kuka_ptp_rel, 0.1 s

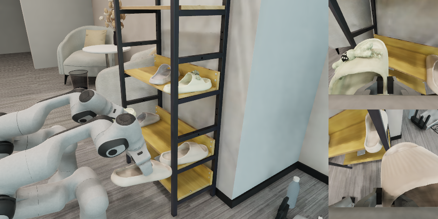R joints -2 -79 -17 -164 -1 102 43, 223 -296 419, 30 23 -93, -5 -97 -25, 10. L joints 7 -71 -46 -147 -13 120 -4, 275 7 494, 67 26 -70, 40 -91 5, 6. Camera -172 -1080 1048, 51 77 -39, 83 -55 0

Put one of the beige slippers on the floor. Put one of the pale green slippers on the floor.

R: PTP_REL {A1 -0.08, A2 3.21, A3 -4.61, A4 -0.18, A5 -2.02, A6 2.04, A7 -3.73}
R: GRIP(0.0)
L: PTP_REL {A1 -1.79, A2 1.24, A3 -2.22, A4 -2.36, A5 -2.05, A6 2.81, A7 -0.38}
L: GRIP(0.0)
